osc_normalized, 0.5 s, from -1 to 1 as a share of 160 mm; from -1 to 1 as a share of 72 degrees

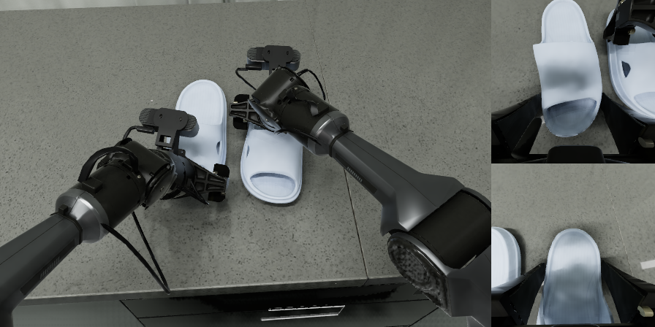R 478 -54 16, 51 -6 -86, -12 -99 0, 91. L 369 98 18, 50 -16 -85, -26 -96 3, 96. Camera 9 24 636, 52 -3 -85, -5 -100 0

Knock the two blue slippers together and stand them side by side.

[0.001, 0.001, 0.003, -0.005, 0.006, 0.000, -1.00, -0.001, -0.003, 0.001, -0.003, -0.004, -0.002, -1.00]
